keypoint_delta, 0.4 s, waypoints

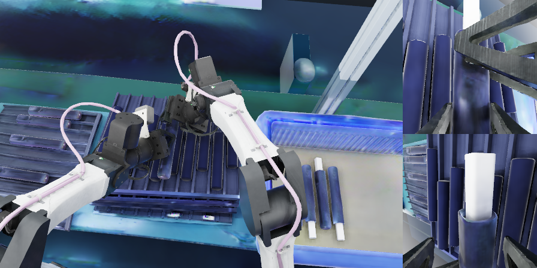R -60 775 432, -58 80 16, 80 59 -8, 60. L -76 782 385, 51 63 59, 80 -59 -7, 31. Camera 1051, 2 89 46, 100 -2 0

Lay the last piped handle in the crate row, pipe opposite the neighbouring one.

R500509498514512496489491497 L500500500474519503523483498
